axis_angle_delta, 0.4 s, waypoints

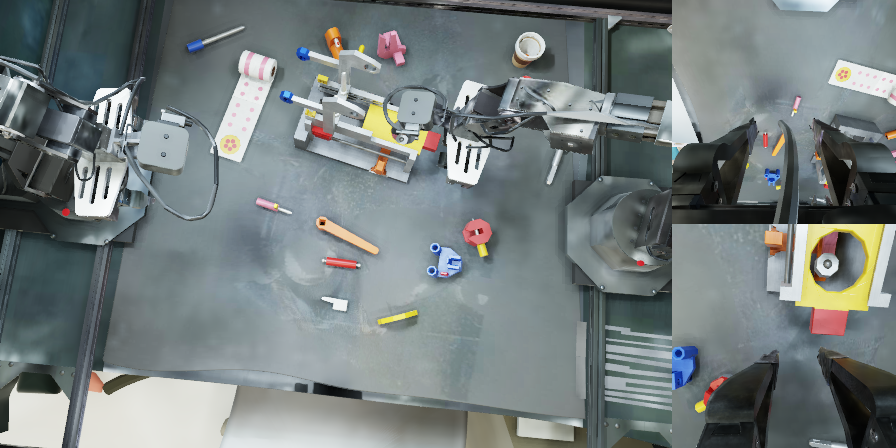R 88 -134 111, 2 20 -98, 99 -12 -1, 30. L -33 280 253, -1 -24 -97, 100 1 -1, 49. Camera -196 22 919, 19 1 -98, 9 -100 1

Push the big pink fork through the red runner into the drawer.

right position: -4.7 -0.9 0.6; rotation: -0.24 0.11 0.96 29.1; gripper: 2.9
left rotation: 1.00 -0.01 0.06 0.1; gripper: 4.9
